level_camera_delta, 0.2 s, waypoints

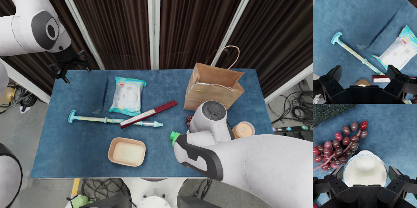R 167 800 191, 0 100 0, -2 0 -100, 85. L -328 614 403, 7 98 -19, 81 5 58, 85. Camera 872, 0 91 41, 100 1 0

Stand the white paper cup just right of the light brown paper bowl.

R500499502500500500499 L500500500500500500500
